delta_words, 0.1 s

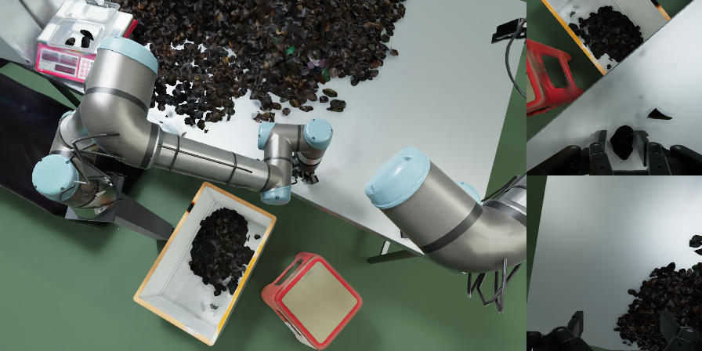R 628 587 569, 2 88 47, -100 -1 5, 87. L 149 993 358, 0 100 0, -39 0 92, 38. Camera 1009, 1 94 33, 100 -1 0

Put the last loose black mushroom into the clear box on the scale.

R open 1 L right 0 close 18
